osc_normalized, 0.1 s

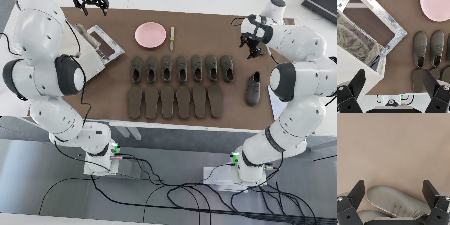R 579 -379 72, -4 9 -100, -89 -46 0, 86. L 555 409 332, -8 -3 -100, 0 -100 3, 88. Camera -180 20 1085, 33 2 -94, 6 -100 0

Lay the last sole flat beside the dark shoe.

[0.039, -0.030, 0.000, 0.003, -0.003, -0.119, -0.95, 0.000, 0.000, 0.000, 0.000, 0.000, 0.000, -1.00]
